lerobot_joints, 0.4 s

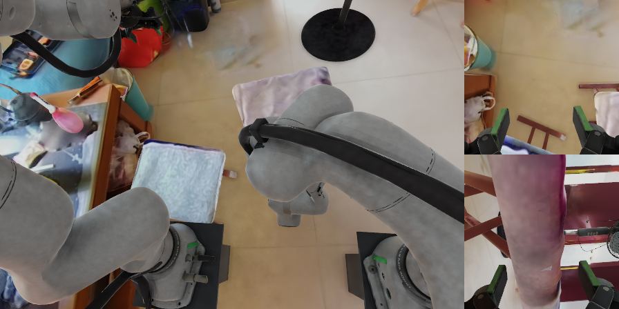R joints 54 75 4 -117 -122 80 99, 441 -39 266, 100 -3 3, -3 0 100, 91. L joints 34 12 -23 -124 13 156 -12, 640 427 601, 36 9 -93, 25 -97 0, 82. Camera 4 -5 1130, 37 20 -91, 8 -98 -18
{"right_j1.pos": 54.2, "right_j2.pos": 74.6, "right_j3.pos": 3.6, "right_j4.pos": -116.6, "right_j5.pos": -122.3, "right_j6.pos": 79.6, "right_j7.pos": 99.5, "right_grip.pos": 100, "left_j1.pos": 33.7, "left_j2.pos": 11.8, "left_j3.pos": -22.7, "left_j4.pos": -123.5, "left_j5.pos": 13.3, "left_j6.pos": 155.9, "left_j7.pos": -11.7, "left_grip.pos": 90}

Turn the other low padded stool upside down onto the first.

{"right_j1.pos": 54.0, "right_j2.pos": 74.6, "right_j3.pos": -4.2, "right_j4.pos": -117.2, "right_j5.pos": -134.7, "right_j6.pos": 84.6, "right_j7.pos": 103.1, "right_grip.pos": 96, "left_j1.pos": 33.8, "left_j2.pos": 11.8, "left_j3.pos": -22.8, "left_j4.pos": -123.5, "left_j5.pos": 13.2, "left_j6.pos": 155.9, "left_j7.pos": -11.6, "left_grip.pos": 90}
